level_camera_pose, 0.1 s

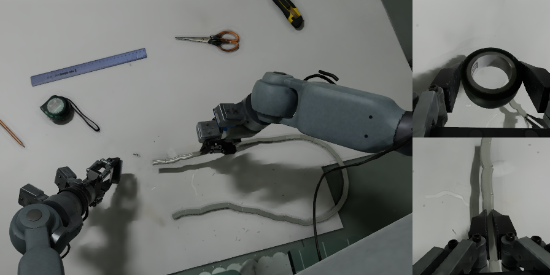R -8 1143 327, -49 86 -12, -24 0 97, 6. L -221 1140 281, 32 75 58, 30 -66 69, 57. Camera 1194, 0 95 30, 100 0 0
R498786332451586488476500597006 L445785320532575558530434569057

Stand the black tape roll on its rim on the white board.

R494784329451586488476500597000 L443785319536575556516437576046
